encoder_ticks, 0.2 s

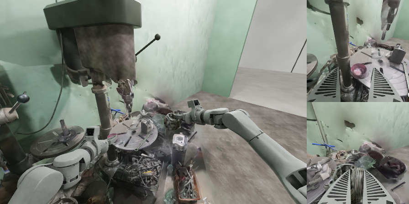R joints -17 -38 -24 -95 49 -46 1, 767 -148 106, 80 39 -45, 43 -90 -2, 35. L joints 65 26 -7 -136 -43 51 24, 590 284 62, 91 1 -42, 1 -100 0, 94. Base. Camera 29 25 545, 91 -1 -42, 0 -100 1
1851,1612,1772,962,2600,1519,2062,35,2788,2346,1973,502,1564,2630,2326,94,0,0,2048

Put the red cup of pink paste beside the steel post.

1851,1612,1772,962,2600,1519,2062,0,2783,2347,1979,505,1564,2631,2326,95,0,0,2048
